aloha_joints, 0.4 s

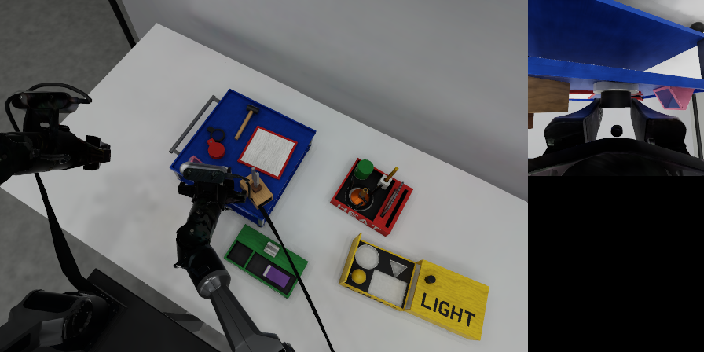R joints 61 157 -131 -67 39 88, 385 249 121, 80 35 -49, -39 92 1, 34. L joints 22 63 -53 -1 54 1, 250 411 301, 48 18 -86, -39 92 -2, 47. Camera 167 1 835, 34 20 -92, 52 -86 0
[0.386, 1.094, -0.931, -0.011, 0.944, 0.010, 0.47, 1.064, 2.743, -2.282, -1.172, 0.680, 1.533, 0.34]

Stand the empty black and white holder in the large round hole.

[0.360, 1.130, -0.946, -0.003, 0.951, 0.068, 0.58, 1.063, 2.684, -2.248, -1.156, 0.655, 1.488, 0.00]
